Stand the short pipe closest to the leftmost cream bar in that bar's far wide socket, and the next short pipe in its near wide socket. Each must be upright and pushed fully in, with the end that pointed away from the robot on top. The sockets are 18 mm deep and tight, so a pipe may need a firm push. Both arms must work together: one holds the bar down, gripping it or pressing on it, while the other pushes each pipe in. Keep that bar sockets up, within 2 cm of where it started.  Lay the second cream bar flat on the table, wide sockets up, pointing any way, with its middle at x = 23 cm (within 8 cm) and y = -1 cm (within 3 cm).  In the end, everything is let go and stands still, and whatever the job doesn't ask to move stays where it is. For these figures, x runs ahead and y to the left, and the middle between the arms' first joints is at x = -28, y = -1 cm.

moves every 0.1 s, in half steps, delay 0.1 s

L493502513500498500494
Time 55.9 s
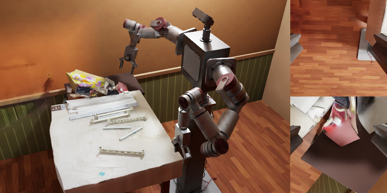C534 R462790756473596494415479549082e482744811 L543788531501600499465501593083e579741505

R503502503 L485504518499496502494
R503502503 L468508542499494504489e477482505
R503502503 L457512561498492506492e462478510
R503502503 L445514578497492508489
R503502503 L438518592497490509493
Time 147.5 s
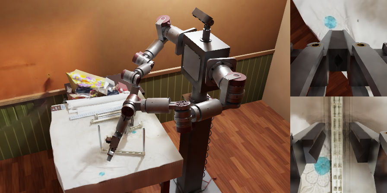C534 R466825629477595478445506583032e504748709 L450802546469595507529503596000e540709533

hold
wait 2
R501490503
R504480506
R511458517
R516440527
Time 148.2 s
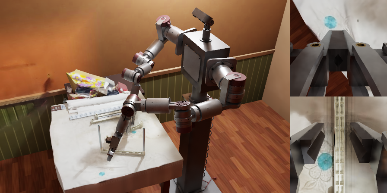C534 R468822629477595478444506583033e504749710 L450802546469595507529503596000e540709533

R515432554
R515428577
R514434592
R515436596
R509454571
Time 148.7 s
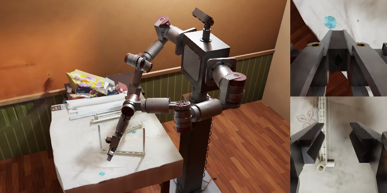C534 R472803646477595478444506583033e501755717 L450802546469595507529503596000e540709533

R505470546
R503486522
R500496506
hold
hold
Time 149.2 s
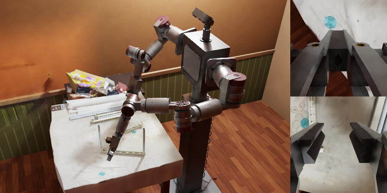C534 R473798655477595478445506583033e499757720 L450802546469595507529503596000e540709533

hold
hold
hold
hold
hold
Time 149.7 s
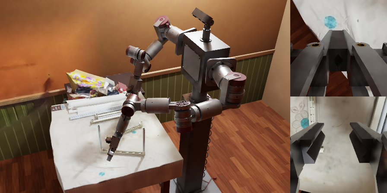C534 R473798655477595478445506583033e499757720 L450802546469595507529503596000e540709533

hold
hold
hold
hold
hold
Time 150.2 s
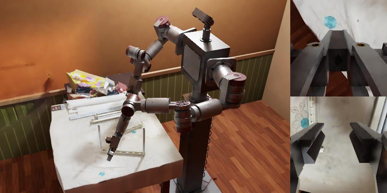C534 R473798655477595478445506583033e499757720 L450802546469595507529503596000e540709533

done
